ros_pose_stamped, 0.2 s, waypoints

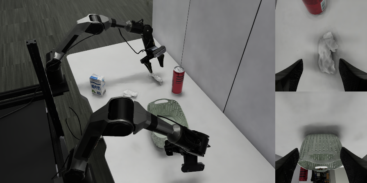R 376 -326 100, 12 55 -83, -98 19 -1, 79. L 514 200 68, 17 -31 -93, -97 -23 -10, 67. Camera 20 -824 912, 26 70 -67, 93 -36 0
right_pose: {position: {x: 0.3756, y: -0.3259, z: 0.1000}, orientation: {x: -0.609, y: 0.737, z: 0.184, w: 0.230}}
right_gripper: {position: 0.0788}
left_pose: {position: {x: 0.5141, y: 0.1997, z: 0.0677}, orientation: {x: 0.766, y: -0.617, z: 0.168, w: 0.068}}
left_gripper: {position: 0.0672}

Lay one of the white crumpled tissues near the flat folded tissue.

right_pose: {position: {x: 0.3754, y: -0.3260, z: 0.1000}, orientation: {x: -0.609, y: 0.736, z: 0.184, w: 0.230}}
right_gripper: {position: 0.0791}
left_pose: {position: {x: 0.5136, y: 0.1960, z: 0.0303}, orientation: {x: 0.783, y: -0.596, z: 0.165, w: 0.067}}
left_gripper: {position: 0.0657}
